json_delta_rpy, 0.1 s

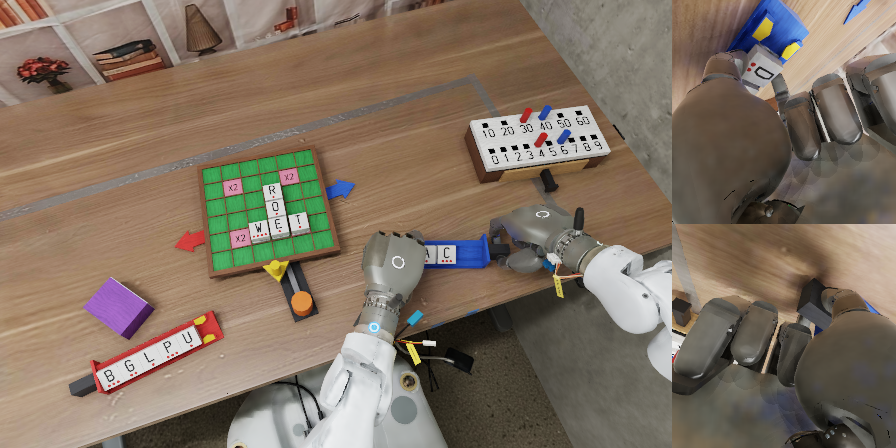R 368 -375 21, 1 0 -100, -93 36 -1, 16, tips -58 -150 228, -57 -175 229, -30 -138 133, -6 -138 135, 8 -150 123. L 418 -208 31, 47 -17 -87, 82 -30 50, 29, tips -64 146 220, -66 187 222, -35 150 122, -17 156 123, 5 158 114. Camera 173 11 783, 41 -15 -90, -35 -94 0

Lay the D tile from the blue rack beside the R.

{"right": {"position": {"x": 0.0, "y": 0.3, "z": 0.0}, "grip": 0.11}, "left": {"position": {"x": 2.3, "y": 8.1, "z": -0.2}, "grip": 0.24}}
